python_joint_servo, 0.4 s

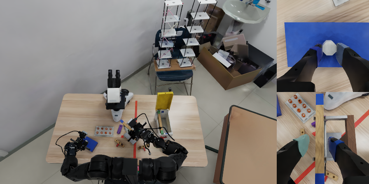R joints 35 32 -57 120 42 -19 -56, 275 31 240, 47 53 -71, 74 -67 0, 31. L joints 1 -54 12 54 -31 -38 12, 225 375 42, 43 -20 -88, -42 -91 0, 20. Camera -104 -26 1325, 52 1 -85, 3 -100 1
right.servo_j([0.616, 0.562, -0.986, 2.092, 0.726, -0.339, -0.985])
right.gripper.move(0.031)
left.servo_j([0.014, -0.949, 0.216, 0.940, -0.539, -0.661, 0.215])
left.gripper.move(0.020)

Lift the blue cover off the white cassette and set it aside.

right.gripper.move(0.032)
left.servo_j([0.006, -0.946, 0.219, 0.932, -0.535, -0.664, 0.215])
left.gripper.move(0.040)
